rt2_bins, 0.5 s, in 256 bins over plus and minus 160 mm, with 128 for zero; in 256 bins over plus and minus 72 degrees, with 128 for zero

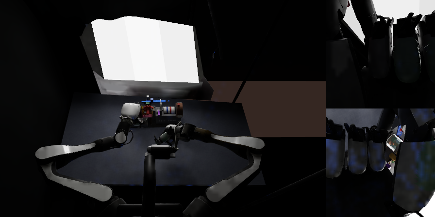R 337 11 129, -15 95 -29, -62 14 77, 11, tips 30 91 67, 32 54 72, 19 75 5, 35 73 -7, 50 72 -24. L 455 104 203, 33 -73 -60, 92 11 37, 9, tips 38 -95 64, 37 -59 67, 19 -76 8, 34 -74 -5, 46 -74 -24. Camera -130 -3 1137, 57 -1 -82, 0 -100 2

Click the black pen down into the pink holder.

0 135 106 134 132 137 114 255 128 128 128 128 128 128 128 128 128 128 128 128 128 128 128 93 86 91 108 117 131 255 128 128 128 128 128 128 128 128 128 128 128 128 128 128 128
